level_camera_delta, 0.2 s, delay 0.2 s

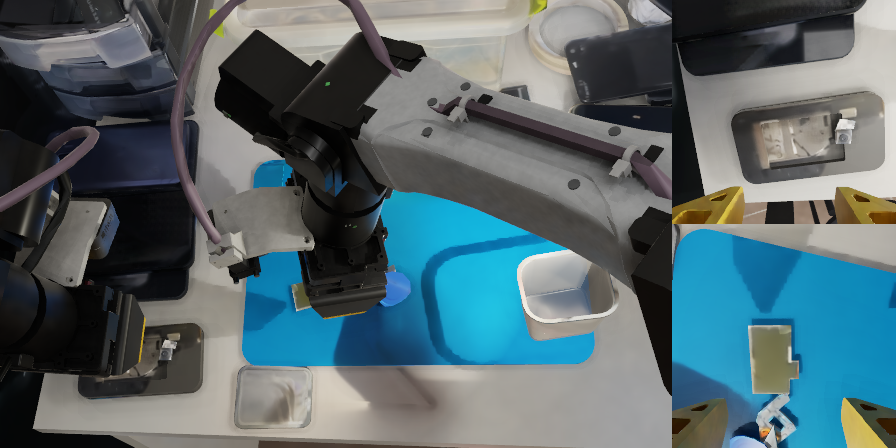R -96 657 271, -24 97 -5, -21 0 98, 54. L -281 625 202, 2 99 15, 100 -1 -10, 42. Camera 702, -12 90 42, 99 13 0

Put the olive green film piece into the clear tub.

R492509494502499493499 L486479507505496500503
